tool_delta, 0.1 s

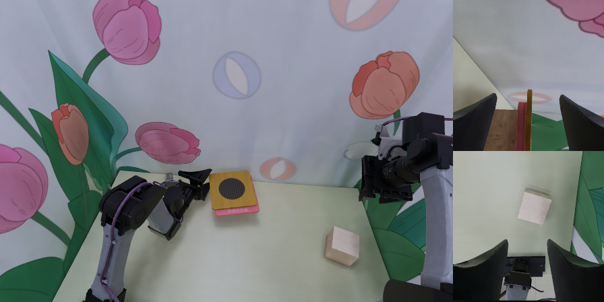R 383 511 345, 4 90 43, 99 1 -12, 49. L -63 722 571, 39 1 92, 1 -100 1, 78. Camera 815, 1 71 71, 100 -1 0

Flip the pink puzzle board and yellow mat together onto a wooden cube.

R500500500500500500501 L502508492499509499501
